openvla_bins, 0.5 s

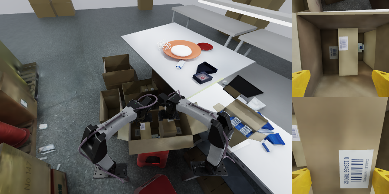R 154 153 828, 2 53 85, 100 -7 2, 81. L -36 154 806, -1 37 93, 100 -6 4, 94. Camera 869, -3 -63 -77

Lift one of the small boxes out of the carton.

181 131 135 126 128 129 207 159 155 165 126 128 128 255
